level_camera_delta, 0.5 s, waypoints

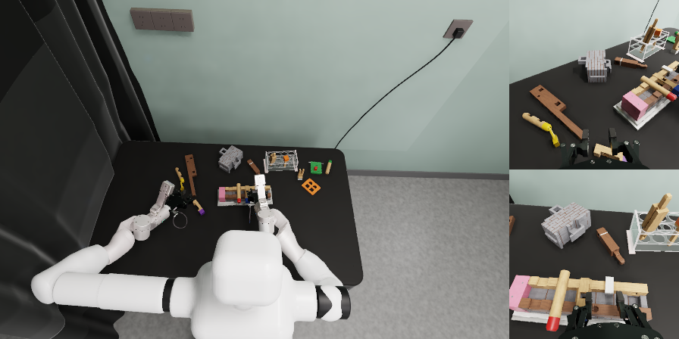R 37 1196 640, -14 54 83, 99 1 16, 32. L -265 1165 600, 48 42 77, 85 0 -53, 28. Camera 1309, 2 85 53, 100 -3 0

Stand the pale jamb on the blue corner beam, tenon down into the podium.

R598469654498473499501 L500500500500500500501
